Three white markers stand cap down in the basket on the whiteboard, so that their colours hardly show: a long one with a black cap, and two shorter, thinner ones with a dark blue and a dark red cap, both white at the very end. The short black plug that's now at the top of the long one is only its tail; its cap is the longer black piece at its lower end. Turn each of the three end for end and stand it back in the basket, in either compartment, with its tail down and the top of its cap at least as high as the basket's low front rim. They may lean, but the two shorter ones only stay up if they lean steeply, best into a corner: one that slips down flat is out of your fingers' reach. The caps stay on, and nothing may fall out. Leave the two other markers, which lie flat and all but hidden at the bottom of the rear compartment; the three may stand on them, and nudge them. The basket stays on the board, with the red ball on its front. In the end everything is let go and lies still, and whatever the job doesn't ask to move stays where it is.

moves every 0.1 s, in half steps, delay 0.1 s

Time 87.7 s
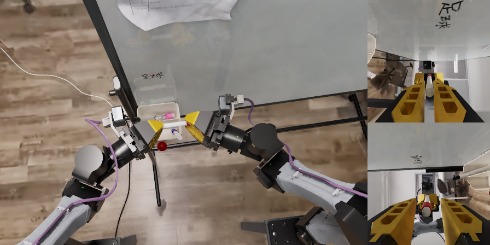C574 R501692305408502540501600496040 L487691303580504560502400503010

R500494500
R500494500
R500496500
hold
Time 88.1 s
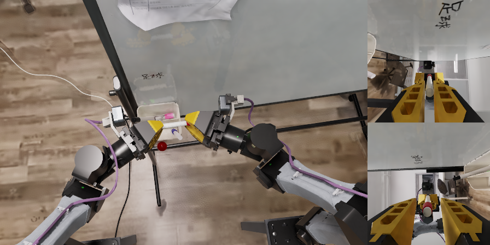C574 R501691305408502540500600497040 L487691303580504560502400503010

hold
hold
hold
hold
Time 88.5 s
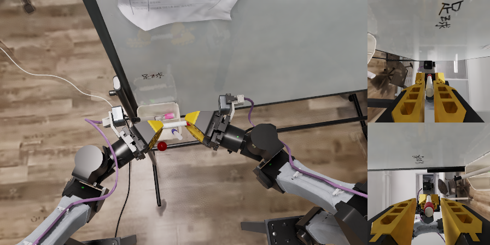C574 R501691305408501540500600498040 L487691303580504560502400503010

R500502500500500500460
R500502500500500500460
R500502500500500500482
R502502498500500500487
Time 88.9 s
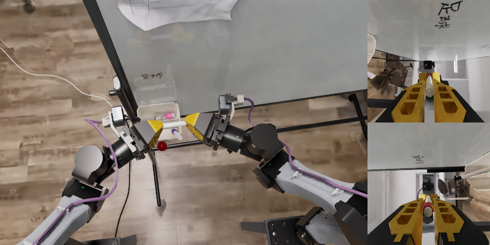C574 R501691305408501540500600498014 L487691303580503560502400503011

R502500498500500500487
R502500498500500500487
R502500498
R502502498
R502502498
R500500498
R500500498 L500502500500500500531
R502502500 L500502500500500500531
R500502498 L500502500500500500523
R500502498
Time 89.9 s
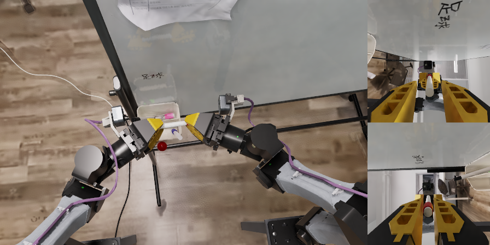C574 R501691305408501540500600498014 L487691303580503560502400503040

hold
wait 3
R514504502501500494490 L481498488
R526506503503500490490 L461498473
R520508500508498481490 L438502463498496504500
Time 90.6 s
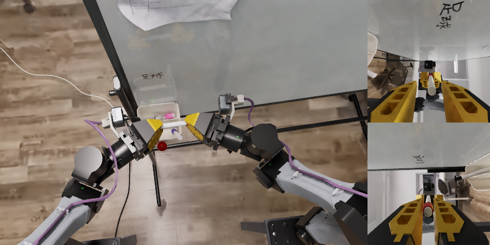C574 R502691305409501541500600499014 L484692302579504561502400503040

R508510497513496473490 L428504458493494509500
R497512494511494473490 L444514465489496511500
R489510495514494469490 L443532467480492518500
R482500498516494468490 L439552469473490521500
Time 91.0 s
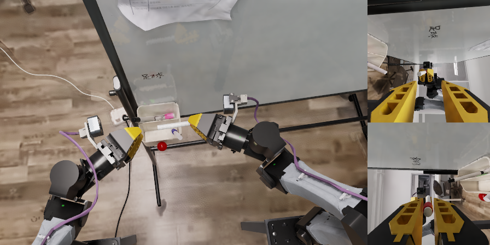C574 R503695306409510541512599503014 L473688297574504567505400500040

R484490498515494476490 L453552474474492519500
R484490498517494472490 L448556476471490521500
R486498500520496468490 L442562475467488524500
R488496501515498472490 L450546478472490519500
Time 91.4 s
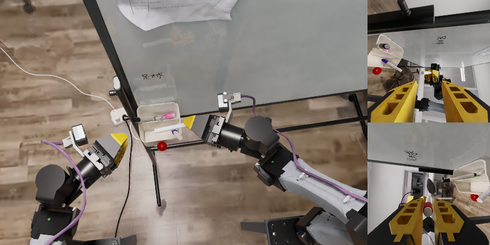C574 R500696305410519539524596510014 L463694294567518572515402511040

R488494501518498470490 L444534476476486519500
R490496503520498466490 L442524475475486521500
R490492503520498470490 L446514478480488520500
R488494503520498466490 L438514475479486522500
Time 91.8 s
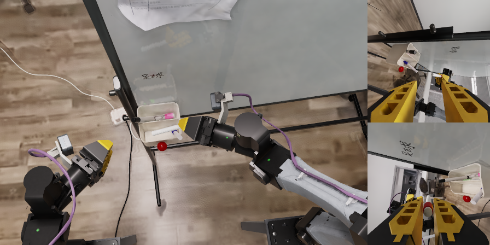C574 R497696305412527539537591519014 L451699291555532577523405523040

R488500503520498462490 L437522471477486524500
R492502503518498466490 L447518472480488520500
R489508505518498462490 L453514472482490518500
R489518505519498454490 L453512472482492518500
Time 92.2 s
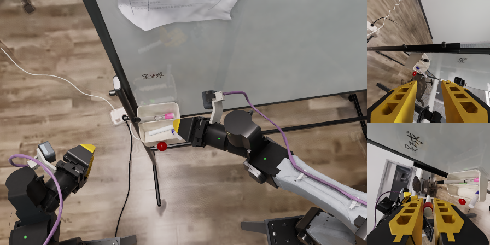C574 R495695305416535541548583529014 L442704288544545578530411534040

R483520504522498448490 L458506479486492517500
R483526504524498444490 L468500482488494513500
R487532507523498442490 L487496486493500507500
R491536507523498440490 L495492491
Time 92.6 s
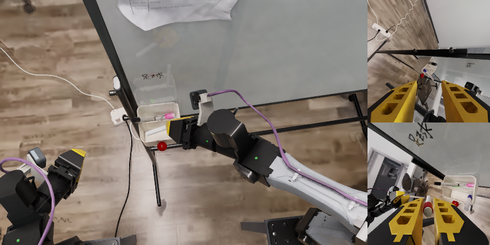C574 R490696304423546544562567540014 L436706286537552577535415540040

R491532509523500440490 L496486496
R493530507525500440490 L500482498
R493528507525500440490 L498480500
R497528508525500440490 L498480500
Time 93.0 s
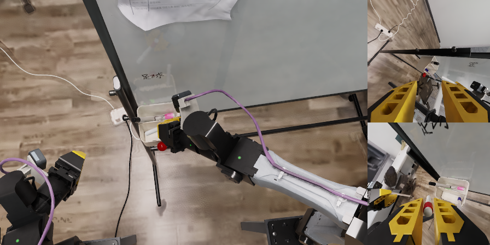C574 R485698304434557549575545549014 L436706285537553577535416541040

R499528510525500438490 L498484500
R501528508525500438490 L500494500
R501526508525500438490
R503526508525500438490
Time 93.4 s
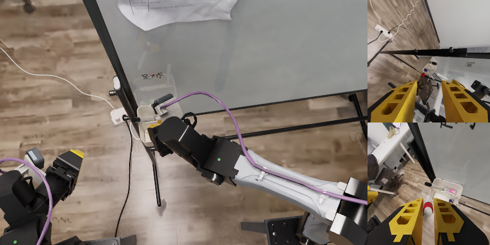C574 R481700304447564555581520555014 L435704285536553577536416541040

R503526508525500438490
R505526509525500438490
R505530509525500440490
R505534509525500440490
